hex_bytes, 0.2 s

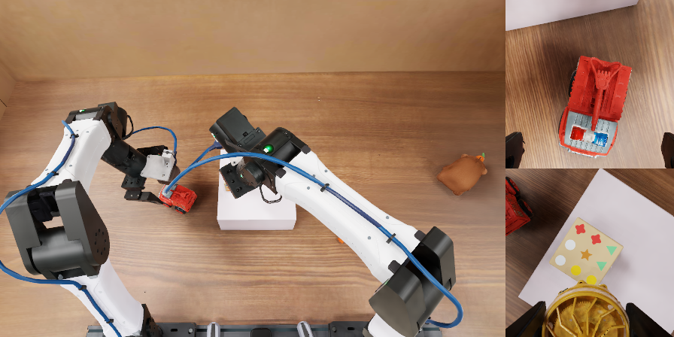R -34 654 289, -21 93 30, 84 2 54, 51. L -230 747 310, 44 89 -10, -20 -1 -98, 90. Camera 850, -2 91 42, 100 2 0

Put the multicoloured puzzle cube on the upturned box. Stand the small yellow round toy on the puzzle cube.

7FF803801800800800E468017FD8008037FE8010C8
